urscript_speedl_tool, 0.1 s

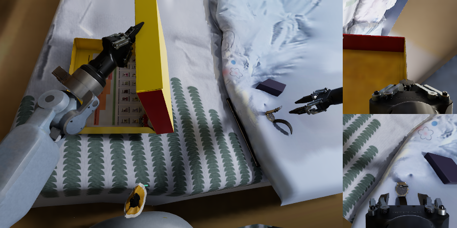R 666 519 394, -20 96 18, 66 0 75, 62. L 74 417 469, 51 -32 80, -51 -86 -2, 2. Camera 718, 31 84 45, 94 -35 0

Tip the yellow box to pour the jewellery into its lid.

speedl(in_tool([0.000, 0.000, 0.000, 0.00, 0.00, 0.00]), a=5) # right
rq_move(101) # right
speedl(in_tool([0.013, 0.090, -0.014, -0.20, 0.00, -0.28]), a=5) # left
rq_move(255) # left
